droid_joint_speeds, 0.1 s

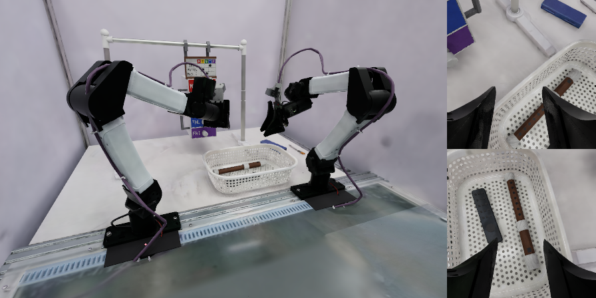R joints -3 60 48 -57 -64 -68, 200 -178 188, 21 89 -40, 97 -22 3, 51. L joints -55 75 49 7 -11 -8, 264 -18 209, 69 -65 -32, -66 -75 8, 51. Camera -499 243 456, 86 -30 -40, -33 -94 0

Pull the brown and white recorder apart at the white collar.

[0.01, -0.04, -0.01, 0.05, -0.02, 0.03, 0.42, -0.01, 0.11, 0.01, -0.15, 0.44, 0.45, 0.42]
